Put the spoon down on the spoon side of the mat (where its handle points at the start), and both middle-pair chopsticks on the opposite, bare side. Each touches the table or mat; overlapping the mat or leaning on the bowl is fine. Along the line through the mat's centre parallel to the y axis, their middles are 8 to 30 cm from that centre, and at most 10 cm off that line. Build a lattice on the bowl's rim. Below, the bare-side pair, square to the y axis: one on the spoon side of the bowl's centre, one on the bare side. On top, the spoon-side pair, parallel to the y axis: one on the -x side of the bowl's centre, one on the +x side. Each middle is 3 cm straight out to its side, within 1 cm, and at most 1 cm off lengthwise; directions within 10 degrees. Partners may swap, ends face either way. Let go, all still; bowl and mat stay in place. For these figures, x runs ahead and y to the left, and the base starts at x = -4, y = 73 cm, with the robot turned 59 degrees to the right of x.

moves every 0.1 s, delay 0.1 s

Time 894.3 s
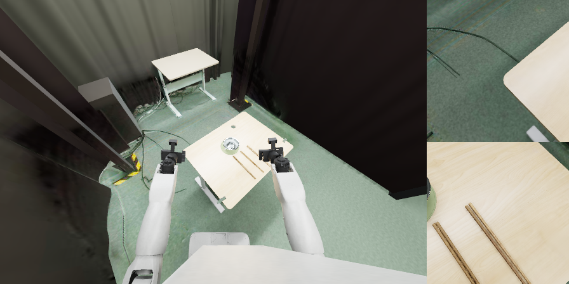C554 R586678365506560580599485503089e580650213 L441681362490561579599515501090e453650210 E500555

B510488518
B510488519
B510488519
B510488519
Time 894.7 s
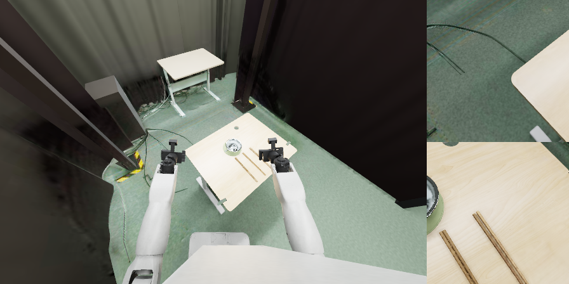C555 R589682365507560580599485502089e581654214 L445685364491561579599515499090e454654213 E500555

B510487518
B510487518
B510487518
B510488518
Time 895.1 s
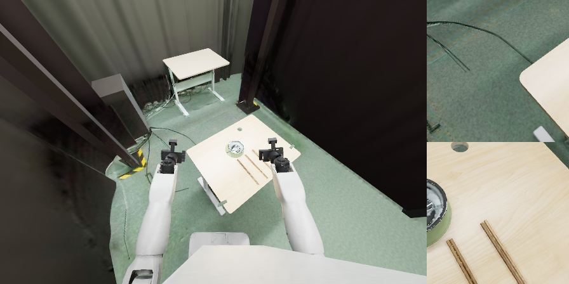C555 R582682367506560580599485504089e577653215 L438685364490561579599515501090e450653212 E500555

B509488519
B509488519
B509488519
B510488519
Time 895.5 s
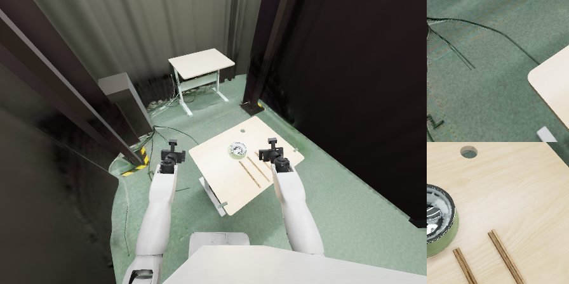C555 R584681365507560580599485503089e578653213 L440684363490561579599515500090e451653211 E500555

B510488518
B510488518
B510487518
B509487518
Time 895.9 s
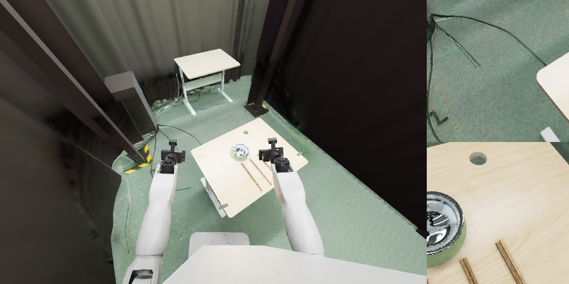C555 R584685359506560580599485504089e579657207 L440688356490561579599515501090e451657205 E500555

B509487519
B509488519
B510488519
B510488518
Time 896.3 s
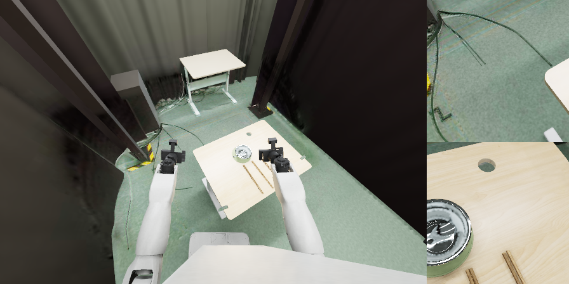C555 R584685359506560580599485504089e579657207 L440688356490561579599515501090e451657205 E500555

B510488518
B510487518
B509488518
B509487519
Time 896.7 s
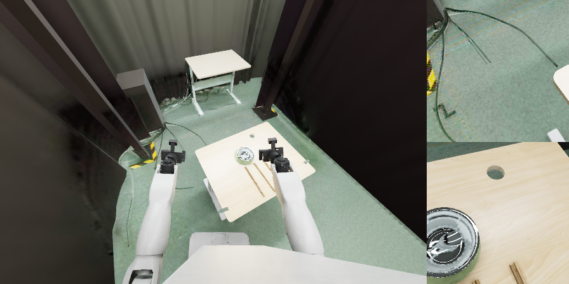C555 R583681362507560580599485502089e576652210 L439684360491561579599515500090e448652209 E500555

B509488519
B509487519
B510487519
B510487518
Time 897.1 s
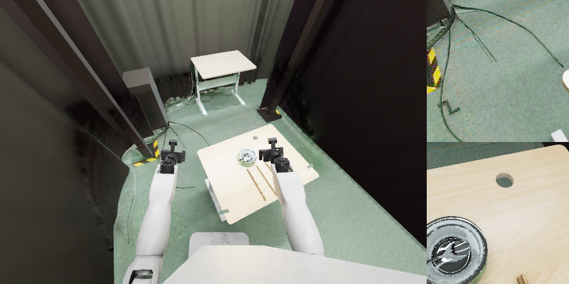C555 R585679367506560580599485503089e579650215 L441681364490561579599515500090e452650213 E500555

B510488518
B509488518
B509488518
B509488519
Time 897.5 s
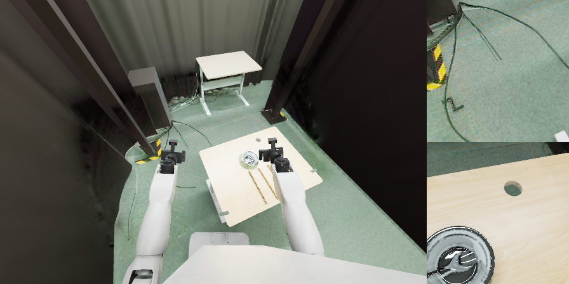C556 R586681364506560580599485503089e580653212 L442684361490561579599515501090e453653210 E500555

B509488519
B509487519
B509487519
B509487518
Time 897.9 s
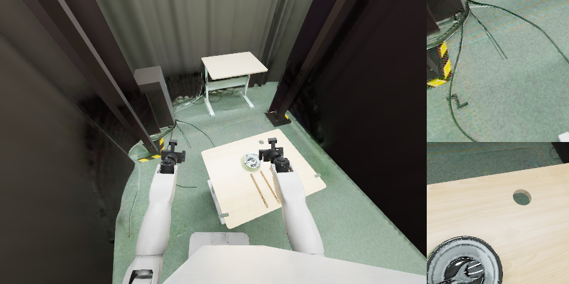C556 R586681364506560580599485503089e580653212 L442684361490561579599515501090e453653210 E500555

B509488518
B509488518
B509488518
B509488519
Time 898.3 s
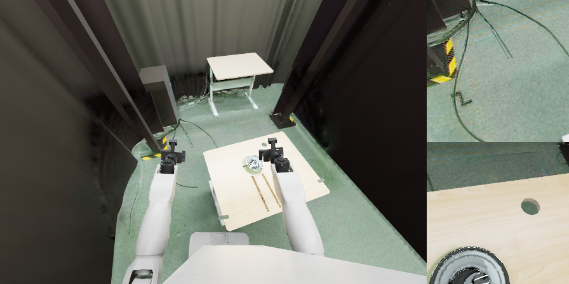C555 R580681367507560580599485503089e574652215 L436683365491561579599515500090e446652213 E500555

B509487519
B509487519
B507490513
B504493507
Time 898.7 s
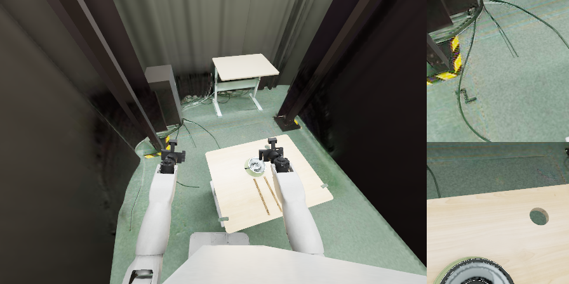C555 R586682364507560580599485503089e579654211 L442685362491561579599515500090e452654210 E500555

hold
hold
hold
hold
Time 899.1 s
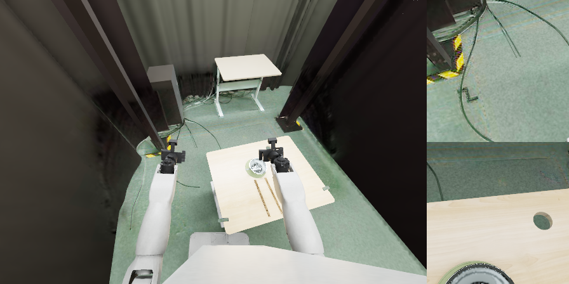C555 R586682363507560580599485502089e579654211 L442685362491561579599515500090e452654210 E500555

R500502500499498500500
R499504499498495500500
R500507499497490500500
R502510498495487500500
R504511499494485499492
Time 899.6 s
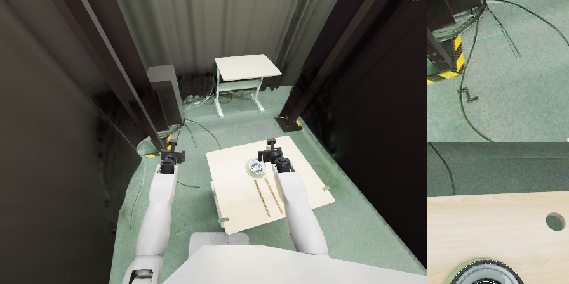C555 R584684362498562578598487513089e585653212 L442685362491561579599515500090e452654210 E500555

R503510499494484498492
R503510500494483498492
R503510500494483498500
R505510501494484497494
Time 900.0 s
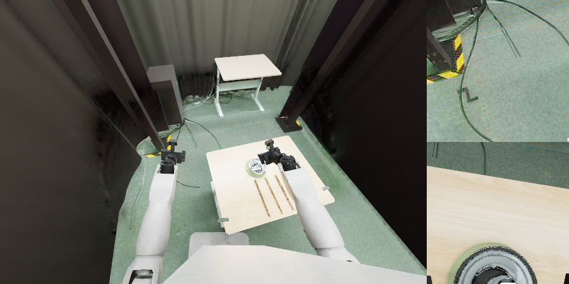C555 R582689361480570569592489538078e601649215 L442685362491561579599515500090e452654210 E500555

R505509501495484497500
R504509501495483497494
R504509501495483496500
R505508502495483495494
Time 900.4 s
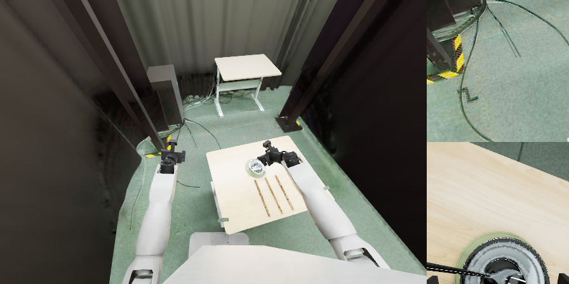C555 R580694360465576555579492560070e614643223 L442685362491561579599515500090e452654210 E500555

R505508502496483495500
R505508503496483495494
R504508503496484495500
R504507503496484495494
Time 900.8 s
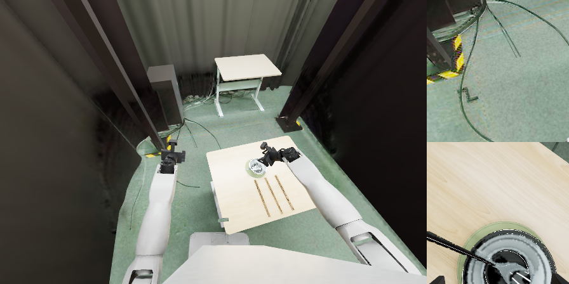C555 R579699358457581539561494579062e622637232 L442685362491561579599515500090e452654210 E500555

R503507503497483495500
R503508504497483495493
R503508504497483494495
R501507504498483494494
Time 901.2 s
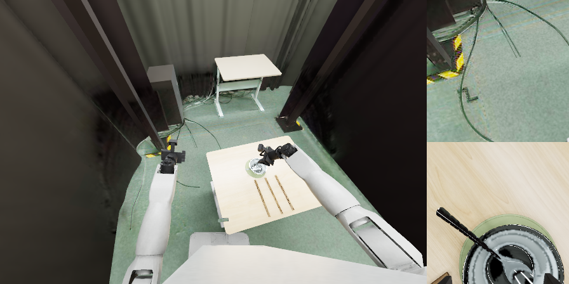C555 R578704357455586522538496592054e625633242 L442685362491561579599515500090e452654210 E500555

R500506504498483494500
R501507503498483494485
R500508503498483494487
R500507503499484495494
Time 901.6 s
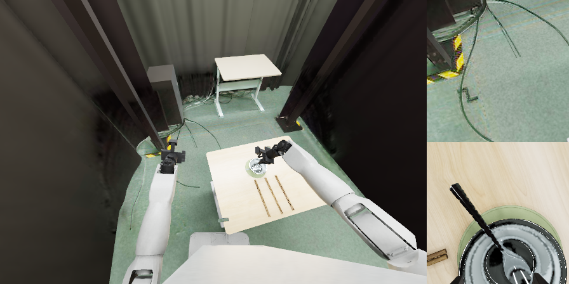C555 R579708357459591507513498599038e625629251 L442685362491561579599515500090e452654210 E500555

R497506503500486496500
R497505502500489497500
R498505502499490496500
R499506501499490496500
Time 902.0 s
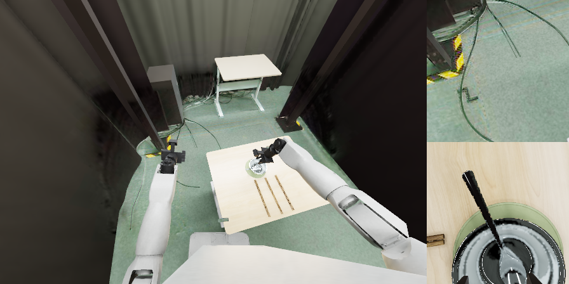C555 R578712356464593499493499600035e622628257 L442685362491561579599515500090e452654210 E500555

R497504502500490497500
R497503502500492498500
R499503501500494498500
R500502501500497498500
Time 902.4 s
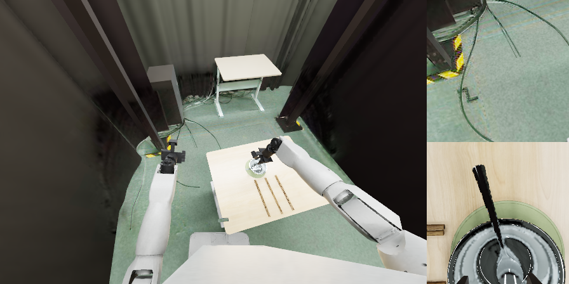C555 R578714356468595494481500598035e620627260 L442685362491561579599515500090e452654210 E500555

hold
hold
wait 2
R498504499500499501500
R496508498500497503500
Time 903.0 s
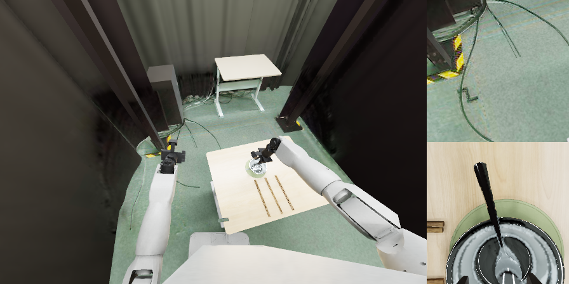C555 R578714357469595493479500598035e619627261 L442685362491561579599515500090e452654210 E500555

R491517496499494505500
R488523495498493507500
R483528493497492508500
R481530493497491508500
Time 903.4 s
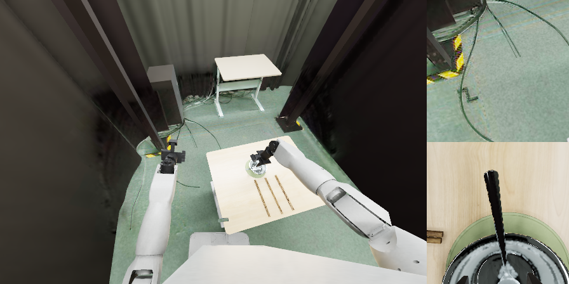C555 R575721355464592488470500595035e615628263 L442685362491561579599515500090e452654210 E500555

R482528495498493507500
R483525497498495506500
R488517498499498503500
R491511499
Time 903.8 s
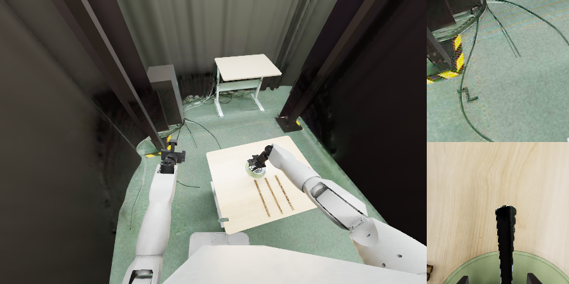C555 R569733352457588482461500592035e605630268 L442685362491561579599515500090e452654210 E500555

R493506500
R499506499
R501503500500500500465
R500501501500500500465
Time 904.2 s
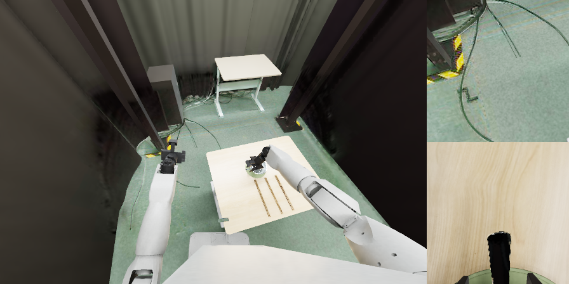C555 R567735351456588482461500592027e601631269 L442685362491561579599515500090e452654210 E500555

R500500501500500500481
R499500501500500500492
R499500501500500500493
R500500501500500500493
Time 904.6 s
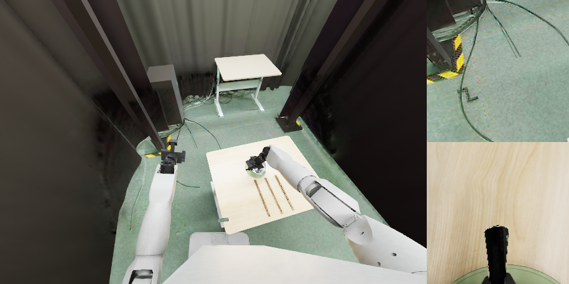C555 R567735352456588482461500592008e601631269 L442685362491561579599515500090e452654210 E500555

R498496500501500498493
R497493499503500495493
R493486497505499490493
R495481495506500486493
R490483492506503486493
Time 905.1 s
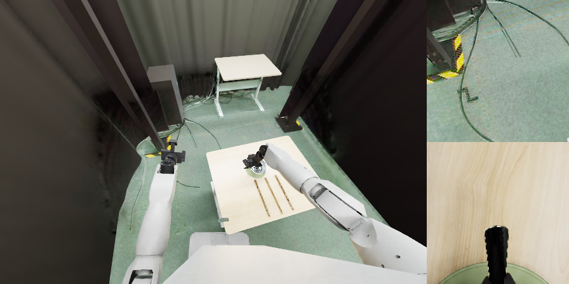C555 R564730353466593487461499592008e605631266 L442685362491561579599515500090e452654210 E500555

R485485492506505487493
R477494493504509489493
R468500493503513491493
R461504493502516493493
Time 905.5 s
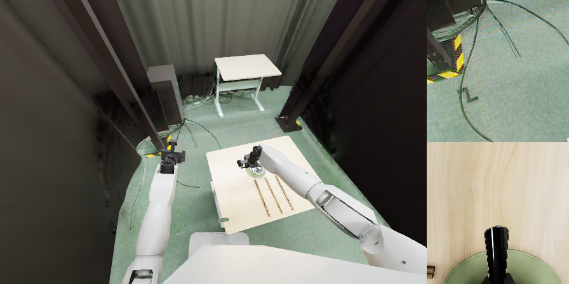C555 R560726351484599496472499596008e609632261 L442685362491561579599515500090e452654210 E500555

R456505491501516494493
R456506492501516494493
R457505494501517494493
R462511495500515495493
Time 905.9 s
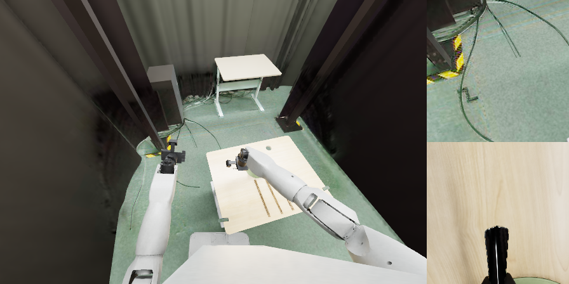C555 R545727349495600500496499600008e599637261 L442685362491561579599515500090e452654210 E500555

R467518494499513495493
R482514495499507497493
R491515496
R499519499500502500493
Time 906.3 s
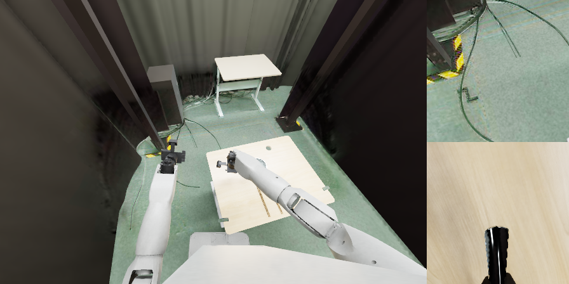C555 R533733347500600500510500599008e587640261 L442685362491561579599515500090e452654210 E500555

R503522500500503499493
R498518497
R495513497
R494507498
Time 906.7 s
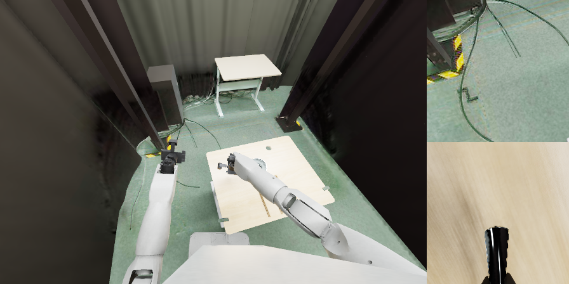C555 R535740347503600501512499599008e583640261 L442685362491561579599515500090e452654210 E500555

R498507499
R500508500e490502498
R501509499e489502498
R498509497
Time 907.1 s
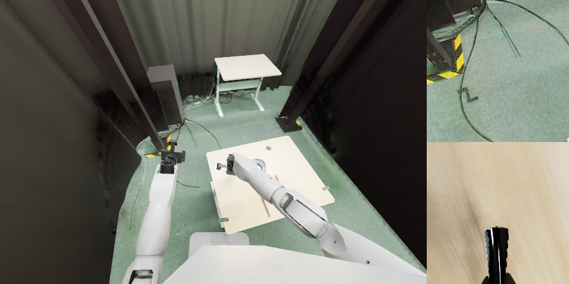C555 R535742348502600501513499599008e580641261 L442685362491561579599515500090e452654210 E500555

R497509496
R498507497
R499504498
hold
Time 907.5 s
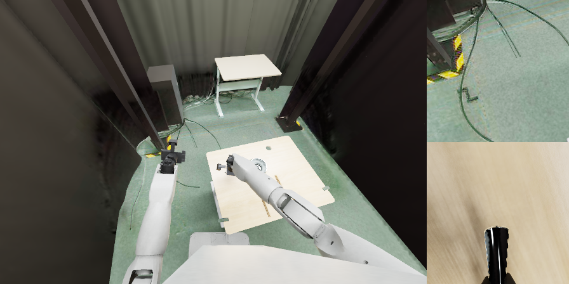C555 R534745348502600501513499599008e577641261 L442685362491561579599515500090e452654210 E500555

hold
hold
R499503499
R500505499499501500493
R499509499
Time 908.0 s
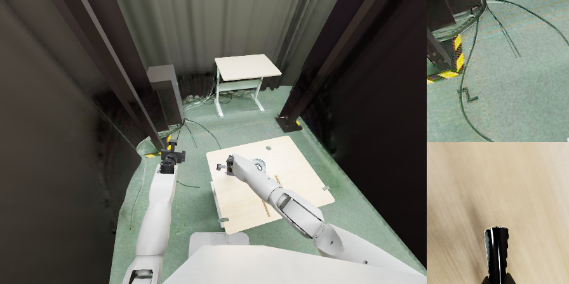C555 R534746347502600500513500599008e576641261 L442685362491561579599515500090e452654210 E500555

R499511500
R498511500
R498510500
R499506502
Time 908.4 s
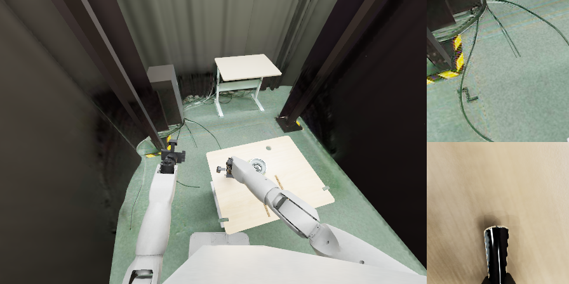C555 R534751345502600499513501599008e573641262 L442685362491561579599515500090e452654210 E500555

R499503502
R500502502501500500521
R500501501500500500521
R500501500500500500516
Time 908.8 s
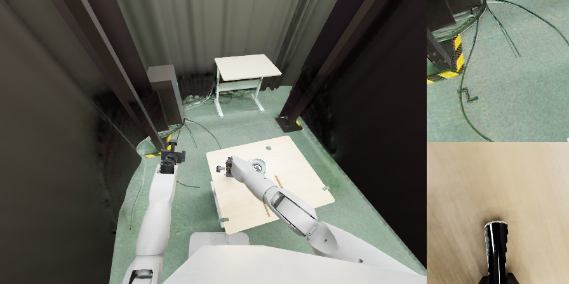C555 R534751347502600500513499599019e572641263 L442685362491561579599515500090e452654210 E500555

hold
hold
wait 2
R500494499
R500487499
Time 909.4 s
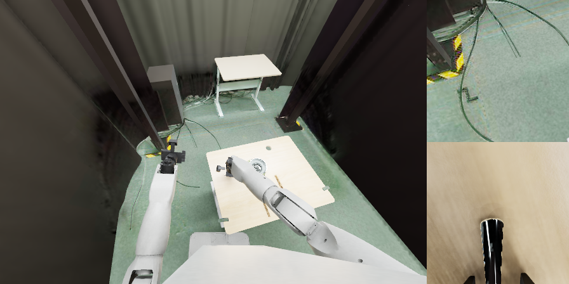C555 R534751347502600500513500599027e572641263 L442685362491561579599515500090e452654210 E500555

R507479498501505502481
R520476498501509503481
R535486493501512504492
R544497490502513504500
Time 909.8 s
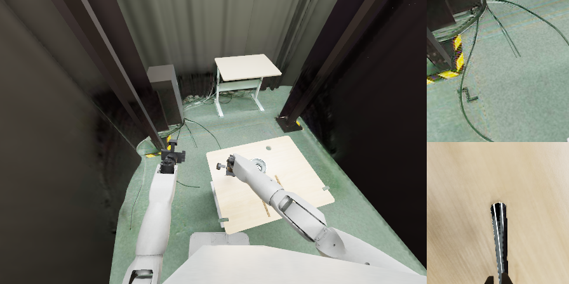C555 R534742346496600501521500598005e580643258 L442685362491561579599515500090e452654210 E500555

R539502488501512503500
R536504485501511503500
R535502488502512504500
R531500488502511505500
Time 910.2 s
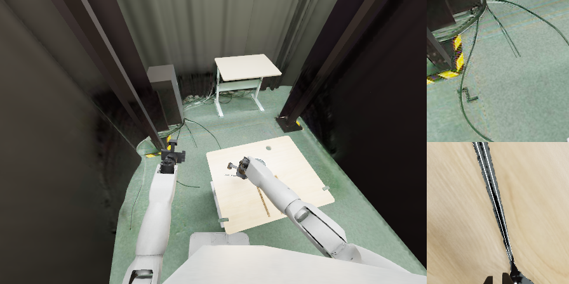C555 R550742343491600504538500592006e592645248 L442685362491561579599515500090e452654210 E500555

R536502487502512504500
R539502487503513504500e512507467
R538503487503512503500e509506468
R533505484503511503500
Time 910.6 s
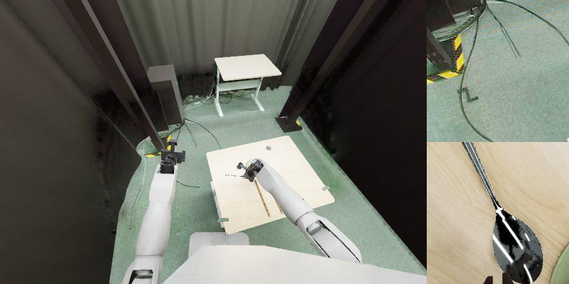C555 R565741340485598510555500583006e597647237 L442685362491561579599515500090e452654210 E500555

R531504483502511504500
R532502486503511504500
R534501488504512504500
R536500488504512503500
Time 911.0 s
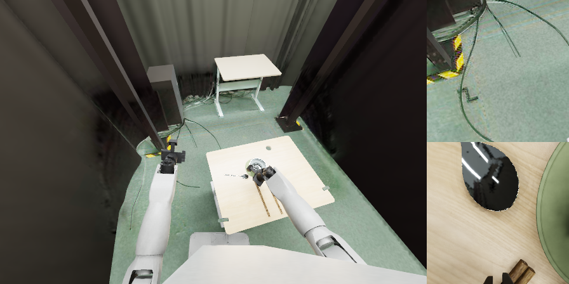C555 R577742334481597517568500573006e600648225 L442685362491561579599515500090e452654210 E500555

R534501487503512503500
R533502487504512503500
R533502488505512503500
R532501488504511503500
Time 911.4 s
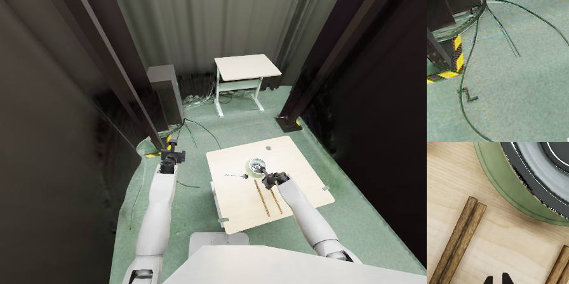C555 R593742330481594527581500559006e602649216 L442685362491561579599515500090e452654210 E500555

R529502488504511503500
R531500490505512502500
R529501489505512502500
R530502488505512502500
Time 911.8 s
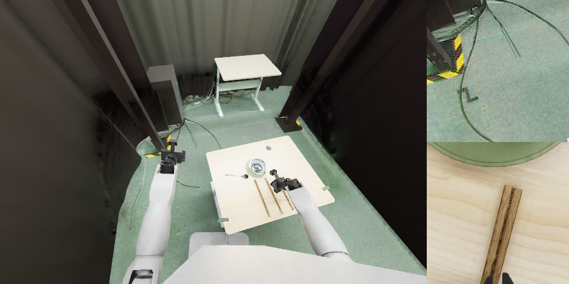C555 R607742326483592536590499544006e602649208 L442685362491561579599515500090e452654210 E500555

R531502488505512502500
R529501489504511502500
R516501494502506501500
R511504495502504501500
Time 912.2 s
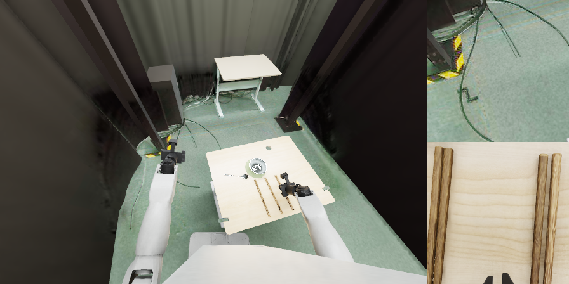C555 R620742322487589544596500529006e600649202 L442685362491561579599515500090e452654210 E500555

R513506495502504501500
R514507494502504500500
R515506496502504499500
R511504497501503500500
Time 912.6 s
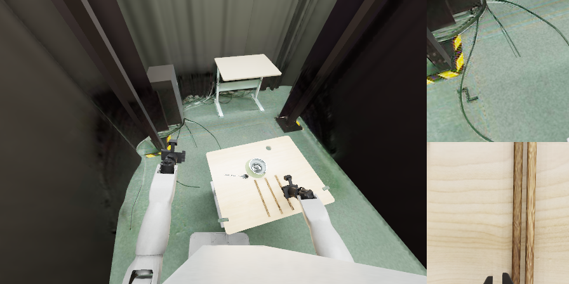C555 R624744320488587548597500524006e599649201 L442685362491561579599515500090e452654210 E500555

R507504497
R505504498
R505505498
R506505498501501500500
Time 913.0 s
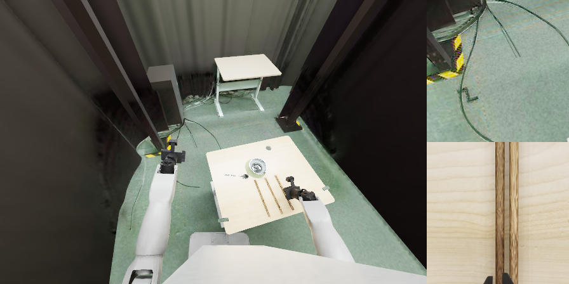C555 R627746318489587548597500522006e599649201 L442685362491561579599515500090e452654210 E500555

R506504499
R505503500
R503502500
R502500501
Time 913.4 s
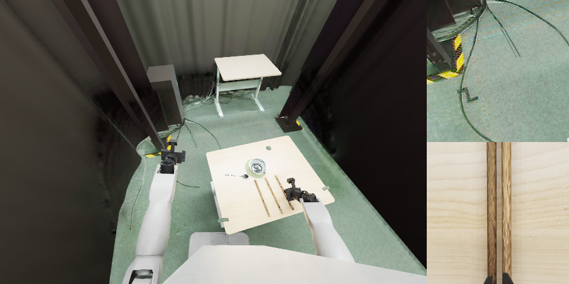C555 R628747317489587548598500522006e599649201 L442685362491561579599515500090e452654210 E500555

R501499502
R501499502
R501499502
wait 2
R501502500
R501503500
R501508500
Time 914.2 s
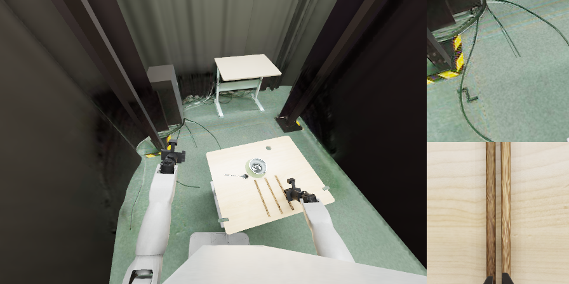C555 R629748317489587549598500522006e599649201 L442685362491561579599515500090e452654210 E500555

R501510501
R501509501
R500508500
R500507498
